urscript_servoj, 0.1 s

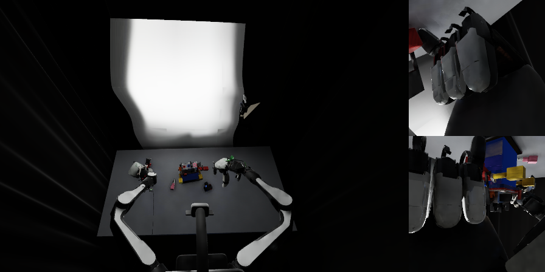R joints -29 -66 85 67 -20 -116, 476 -148 89, -41 43 -81, -87 -45 20, 90, tips 24 135 75, 29 18 84, 25 75 10, 40 75 -2, 55 74 -17. L joints 42 -84 105 68 60 -78, 574 362 12, 75 -30 -58, 37 93 -1, 40, tips 34 -106 71, 35 -41 73, 16 -73 11, 30 -72 -4, 44 -72 -18. Camera -43 -9 1192, 62 -3 -79, -2 -100 3
servoj([-0.5139, -1.1561, 1.4903, 1.1685, -0.3557, -2.0314]) # right
rq_move(14) # right
set_thumb([0.024, 0.135, 0.075]) # right
set_index([0.029, 0.018, 0.084]) # right
set_middle([0.025, 0.075, 0.010]) # right
set_ring([0.040, 0.075, -0.002]) # right
set_little([0.055, 0.074, -0.017]) # right
servoj([0.7279, -1.4695, 1.8313, 1.1813, 1.0539, -1.3700]) # left
rq_move(149) # left
set_thumb([0.034, -0.106, 0.071]) # left
set_index([0.035, -0.041, 0.073]) # left
set_middle([0.016, -0.073, 0.011]) # left
set_ring([0.030, -0.072, -0.004]) # left
set_little([0.044, -0.072, -0.018]) # left

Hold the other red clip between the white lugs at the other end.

rq_move(1) # right
set_index([0.030, 0.018, 0.084]) # right
servoj([0.7258, -1.4726, 1.8396, 1.1713, 1.0475, -1.3598]) # left
rq_move(255) # left
set_thumb([0.035, -0.098, 0.069]) # left
set_index([0.035, -0.048, 0.071]) # left
